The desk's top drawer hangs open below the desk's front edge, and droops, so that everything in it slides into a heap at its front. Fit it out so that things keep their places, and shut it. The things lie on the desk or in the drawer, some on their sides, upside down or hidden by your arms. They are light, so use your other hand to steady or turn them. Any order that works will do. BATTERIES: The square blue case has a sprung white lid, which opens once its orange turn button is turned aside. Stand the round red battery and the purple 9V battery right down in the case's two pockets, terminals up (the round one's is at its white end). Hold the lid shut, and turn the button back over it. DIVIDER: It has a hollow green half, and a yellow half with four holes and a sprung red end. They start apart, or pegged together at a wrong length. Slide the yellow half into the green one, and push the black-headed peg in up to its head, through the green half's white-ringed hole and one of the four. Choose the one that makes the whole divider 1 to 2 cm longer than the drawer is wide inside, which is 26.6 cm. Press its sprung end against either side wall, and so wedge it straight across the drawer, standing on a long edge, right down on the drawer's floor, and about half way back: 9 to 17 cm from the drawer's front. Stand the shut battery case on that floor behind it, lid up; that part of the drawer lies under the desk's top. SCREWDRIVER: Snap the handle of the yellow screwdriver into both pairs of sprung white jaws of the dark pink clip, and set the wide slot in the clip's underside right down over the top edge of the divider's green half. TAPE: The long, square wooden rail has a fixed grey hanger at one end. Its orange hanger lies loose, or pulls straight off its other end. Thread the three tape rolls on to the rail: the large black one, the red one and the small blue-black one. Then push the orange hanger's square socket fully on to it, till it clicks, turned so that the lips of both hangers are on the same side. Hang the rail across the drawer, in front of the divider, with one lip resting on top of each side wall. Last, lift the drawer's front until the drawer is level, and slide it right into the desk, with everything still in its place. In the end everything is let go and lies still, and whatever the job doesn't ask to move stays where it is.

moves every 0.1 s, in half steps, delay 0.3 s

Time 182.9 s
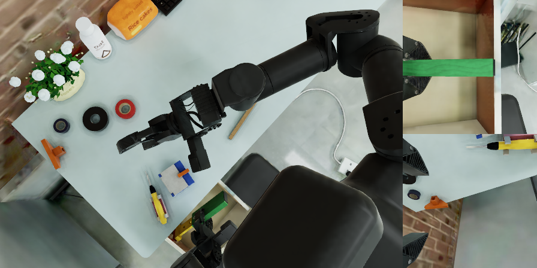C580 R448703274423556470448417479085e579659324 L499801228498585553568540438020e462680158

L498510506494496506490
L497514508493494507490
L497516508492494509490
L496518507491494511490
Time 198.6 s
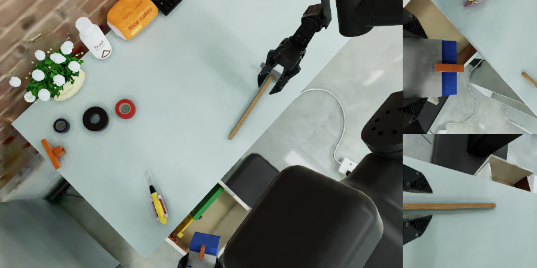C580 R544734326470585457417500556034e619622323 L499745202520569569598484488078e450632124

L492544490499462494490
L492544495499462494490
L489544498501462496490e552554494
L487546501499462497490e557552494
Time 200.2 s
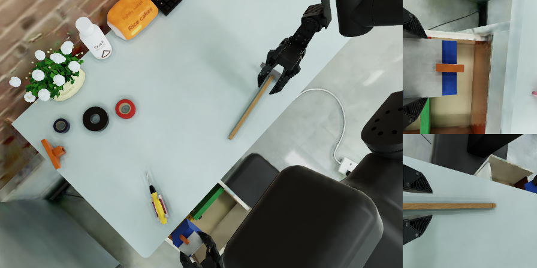C580 R544734326470585457417500556034e619622323 L486782208456571554568487572078e483674133

L484512528497498508490
L489510524497498508490e516514515
L492508519
L491506513499500504490
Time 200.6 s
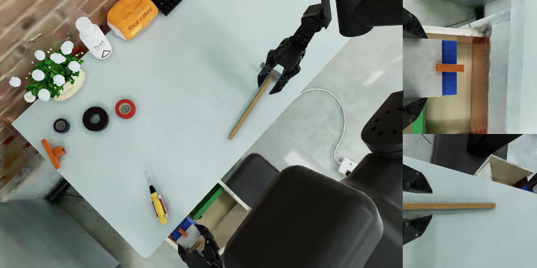C580 R544734326470585457417500556034e619622323 L484786212452571551568494573078e485678137

L495508511498500503490
L493506517498500503490
L491504518499500504490
L490502512
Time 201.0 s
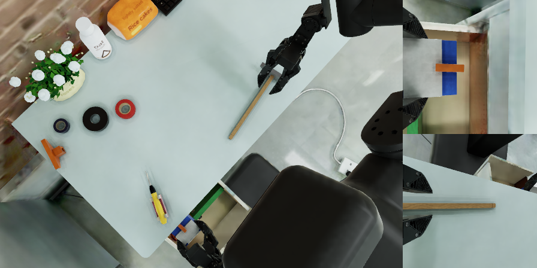C580 R544734326470585457417500556034e619622323 L483788215449571549568498573078e487680140

L496500507
L497498505
L497498505
L495498504
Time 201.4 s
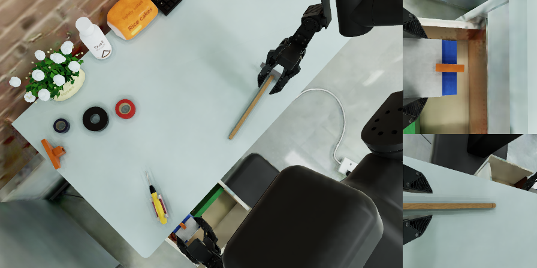C580 R544734326470585457417500556034e619622323 L483789217448570549568500573078e488681141

L495498504
L495498504
L495498504
L495496504
L498496503
L499498504
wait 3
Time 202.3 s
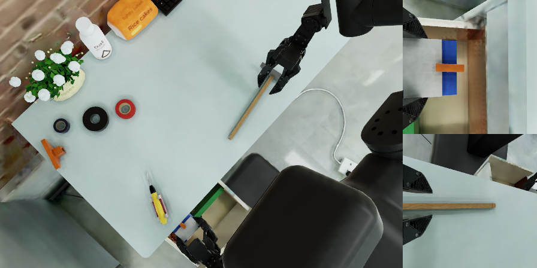C580 R544734326470585457417500556034e619622323 L482789217448570549568500573078e488682142

hold
L488512514
L479524529
L476540530
L480548520
L487540508
L489532505
L491528506
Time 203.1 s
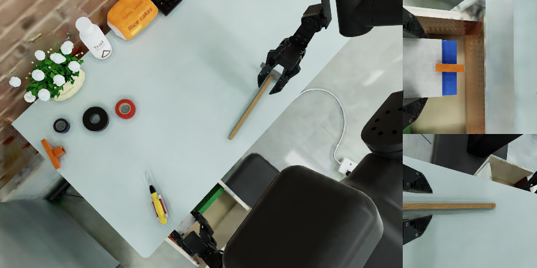C580 R544734326470585457417500556034e619622323 L479795222448570549568499573078e490685147

L491526506
L492522504
L493516503
L494512501
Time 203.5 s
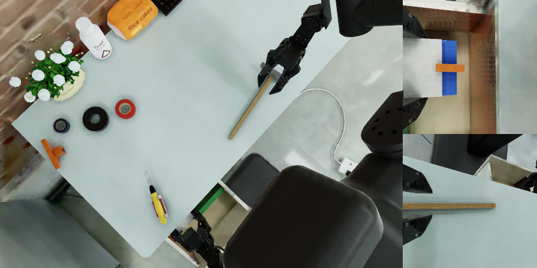C580 R544734326470585457417500556034e619622323 L477802224448570549568500573078e493688153

L494512501502500501506
L496514502
L496516502
L496510502
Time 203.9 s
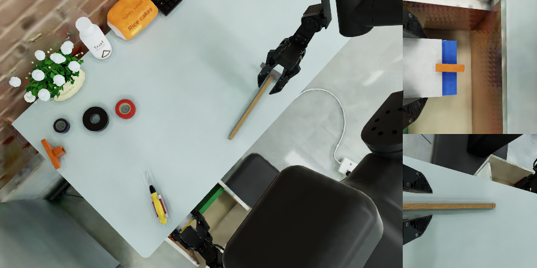C580 R544734326470585457417500556034e619622323 L476805225448570549568500573078e495689157

L497504501500498500514
L498500499500498500514
L501502498498500499512
L502502497498500499505
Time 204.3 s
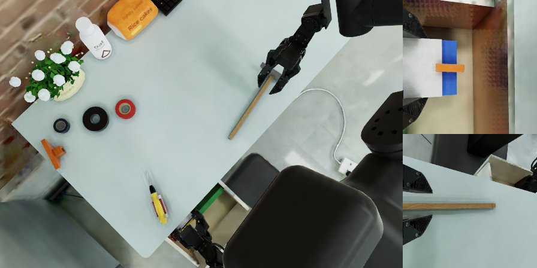C580 R544734326470585457417500556034e619622323 L476807225447569550568500573079e497690160

L501502496
L501502496
L501502496
L501504496
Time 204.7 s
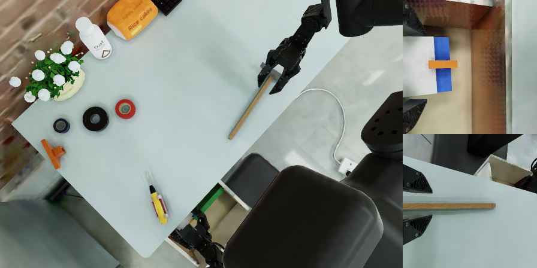C580 R544734326470585457417500556034e619622323 L475807226447569549568499573092e497690160

L501504496
L501502496
L502502497
L502502497
L502504497
L502504494
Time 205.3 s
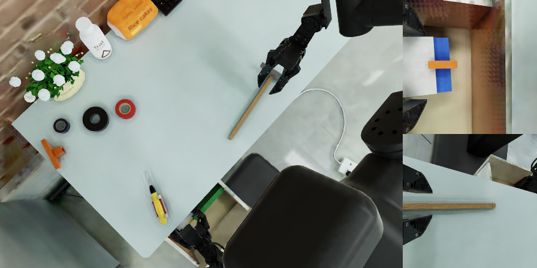C580 R544734326470585457417500556034e619622323 L475807226447569549568499573092e497690160

L501502496
L502502497
L502504497
L503504495
L502502497
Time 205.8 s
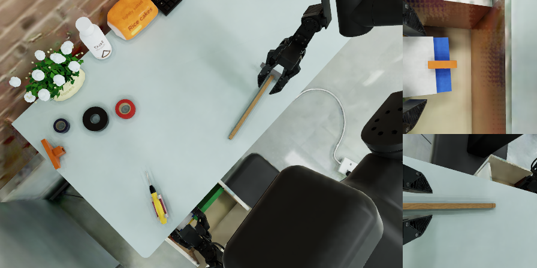C580 R544734326470585457417500556034e619622323 L475807226447569549568499573092e497690160

L502502497
L501502496
L502504494
L502504494
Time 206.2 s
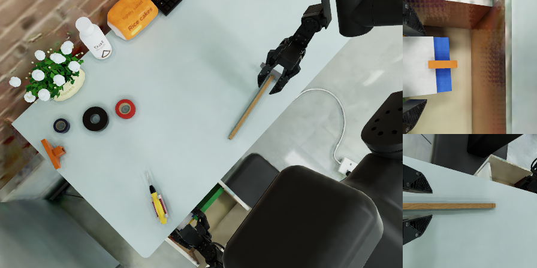C580 R544734326470585457417500556034e619622323 L475807226447569549568499573092e497690160

L503504495
L502502497
L502502497
L502502497
L503504495
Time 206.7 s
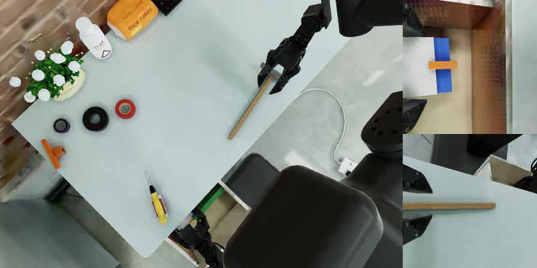C580 R544734326470585457417500556034e619622323 L475807226447569549568500573092e497690159

L503504495
L517476482
L533448469
L549440455
L555442457
L553442456501504496500
L551442455502506497500
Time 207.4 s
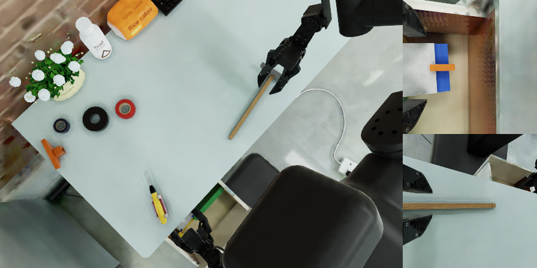C580 R544734326470585457417500556034e619622323 L478800222446568549567500574092e494687152

L545422453509518497460
L543404456516528494460
L526394457517526489463e443418419
L521388468518522483481e442414431
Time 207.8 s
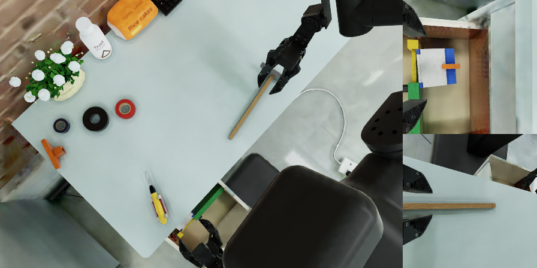C580 R544734326470585457417500556034e619622323 L486786215449567553570498571089e489680139

L503384481516508475493
L491384492514498468500
L481386514500498467500
L472394525485502468500
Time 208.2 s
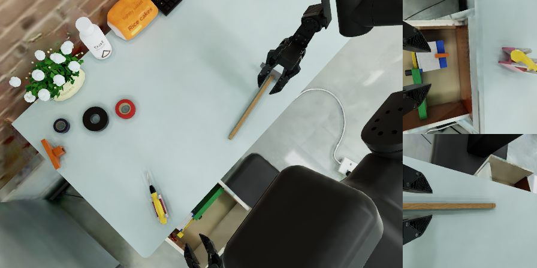C580 R544734326470585457417500556034e619622323 L490764209464563569580482557049e476664126

L465406539474508478500
L466420545469512485500
L465438549469516489500
L464452548469518492500
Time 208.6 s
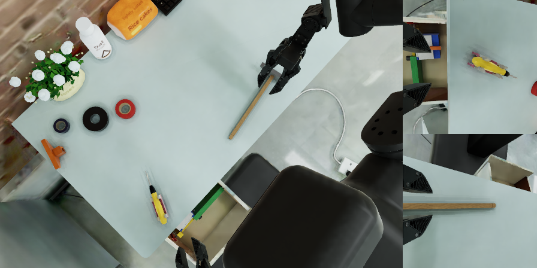C580 R544734326470585457417500556034e619622323 L486744211479573565574468559048e459644122

L464464548469520496500
L461474548469520499500
L460482553472520499500
L457488551472518499500
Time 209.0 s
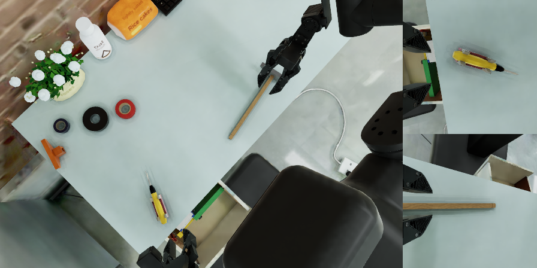C580 R544734326470585457417500556034e619622323 L480734217493589545578477559048e448633127

L456494552471518500500
L460498550469518499500e484596604
L475500534484510499500
L480504527487510498500
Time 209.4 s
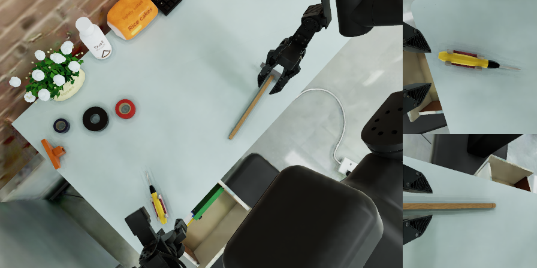C580 R544734326470585457417500556034e619622323 L474732224500598521585488552048e444646136

L485508516479512496500
L484506525481512497500
L487504513487508498500e470486552
L492506509489506498500e470476542
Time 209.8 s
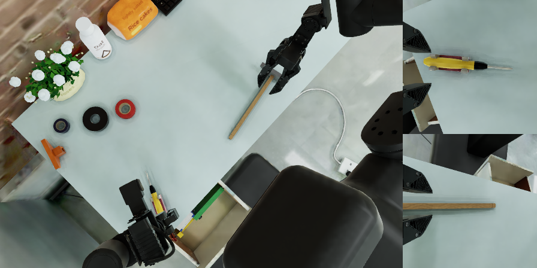C580 R544734326470585457417500556034e619622323 L469732230503600506589495545048e441658151

L487506506488506500500
L490508508488506500500
L493510507489506498500
L495510508489506498500e478478541
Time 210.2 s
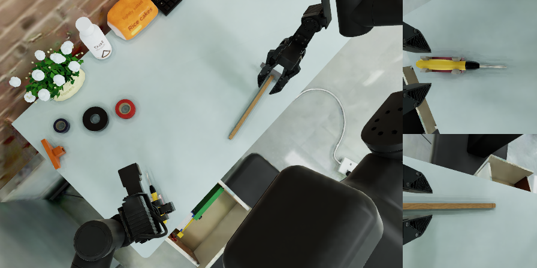C580 R544734326470585457417500556034e619622323 L467733233505600496591497541048e437658163

L494508506491504499500e475468538
L491502503
hold
L504500498
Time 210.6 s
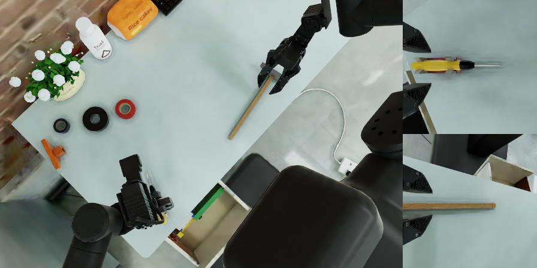C580 R544734326470585457417500556034e619622323 L465735235506599489593499537048e435657170

L505500496
L505502496
L502502497
L502502497
L505500496
L505500496
L502502497
L502502497
L503502495
L505500496
L504500498
L503518495
L503536495
L507528493
L508526491e491484511
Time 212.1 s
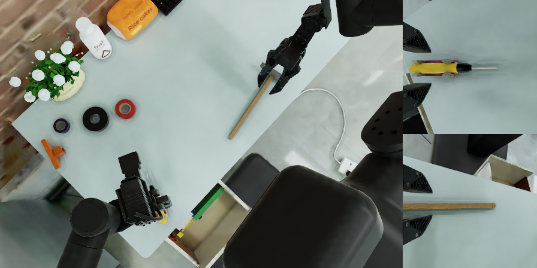C580 R544734326470585457417500556034e619622323 L464736236505599488593500537048e433655173

L506530494e487480513
L496526492
L501516496
L503514495
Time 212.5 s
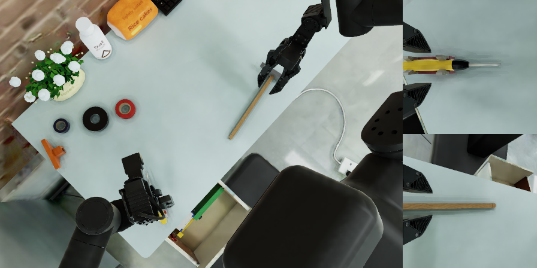C580 R544734326470585457417500556034e619622323 L465741236506599488593499537048e433655174

L506516494e496492507
L507518493e495490508
L501516496
L501516496
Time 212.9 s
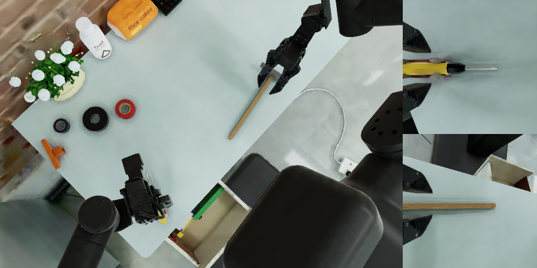C580 R544734326470585457417500556034e619622323 L465745235505599488593500537048e432654176

L503514495
L506510494497498498460
L507504493498500496460
L504502493499500497461
